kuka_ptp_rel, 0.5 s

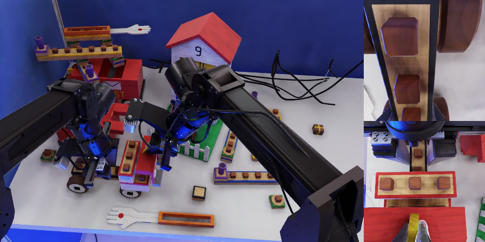R joints 31 133 134 -67 -27 -48, 429 34 160, 7 57 -82, 99 -13 0, 8. L joints -17 133 116 -69 8 -101, 441 137 58, -1 -16 -99, 99 -12 1, 31. Camera 8 -6 701, 68 -4 -73, -2 -100 3

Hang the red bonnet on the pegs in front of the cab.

R: PTP_REL {A1 0.10, A2 -0.35, A3 -1.05, A4 0.81, A5 0.10, A6 0.42}
R: GRIP(0.0)
L: GRIP(0.0)
